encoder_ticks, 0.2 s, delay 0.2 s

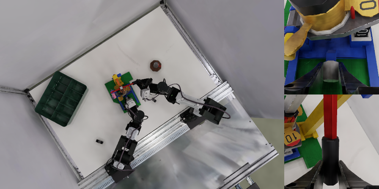R joints 27 82 33 36 -16 -39, 361 -92 165, 71 67 -22, 65 -50 57, 20. L joints -57 115 39 53 -48 -17, 326 22 40, 96 -11 -26, -12 -99 0, 18. Camera 205 -15 1425, 6 -4 -100, -56 -83 0
2359,2981,2421,2455,1867,1602,20,1399,3361,2487,2652,1499,1850,18

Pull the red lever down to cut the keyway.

2359,3018,2392,2565,1848,1623,0,1399,3361,2487,2652,1499,1850,0
